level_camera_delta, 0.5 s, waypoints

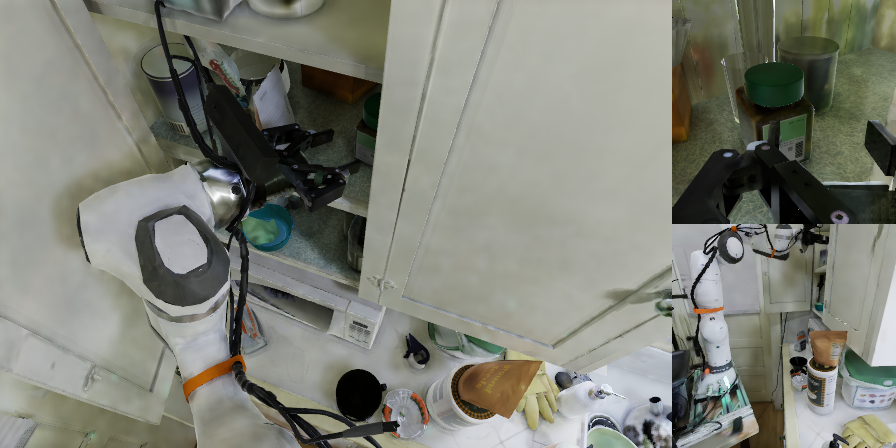R 12 479 413, 81 22 54, 55 1 -83, 61. Camera 1252, 1 85 52, 100 -1 0

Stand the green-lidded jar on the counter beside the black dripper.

R537504574499496499521
